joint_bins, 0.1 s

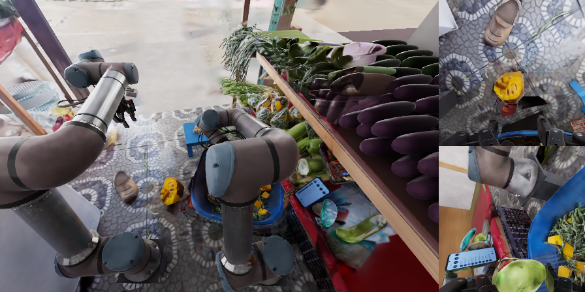R joints 105 -68 94 -61 -121 65, 373 -171 433, -54 -69 -48, 22 44 -87, 61. L joints 96 -75 76 -79 -103 113, 533 387 551, -19 -25 -95, 95 -28 -12, 52. Camera -111 -40 1163, 64 -1 -77, 2 -100 3

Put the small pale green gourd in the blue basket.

125 137 127 114 129 122 67 128 128 128 128 128 128 153
